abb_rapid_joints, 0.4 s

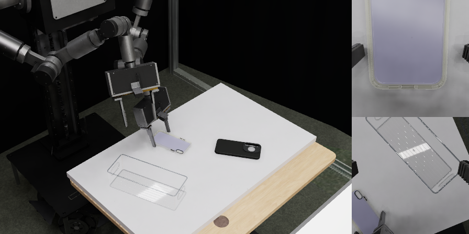R joints 146 -123 -107 -62 -24 108 46, 544 -47 245, 40 -14 -90, -35 -94 -1, 92. L joints -89 -114 138 -81 30 92 -64, 452 113 21, 25 8 -97, 29 -96 0, 92. Torso joints 621. Base. Camera 1604 -826 1300, -59 52 -62, 66 75 0
T_ROB_R: MoveAbsJ [146.3,-122.8,-107.2,-62.4,-24.3,108.0,45.9], vmax, fine, tool0;
T_ROB_R: g_MoveTo 92.0;
T_ROB_L: MoveAbsJ [-89.3,-114.1,138.3,-80.7,30.4,92.0,-64.0], vmax, fine, tool0;
T_ROB_L: g_MoveTo 92.0;
Set_torso [621.0];
Set_base [0.0,0.0,0.0];

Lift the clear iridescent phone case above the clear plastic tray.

T_ROB_R: g_MoveTo 91.9;
T_ROB_L: MoveAbsJ [-89.3,-113.9,138.1,-79.8,30.3,91.0,-64.4], vmax, fine, tool0;
Set_base [-0.1,0.2,0.0];
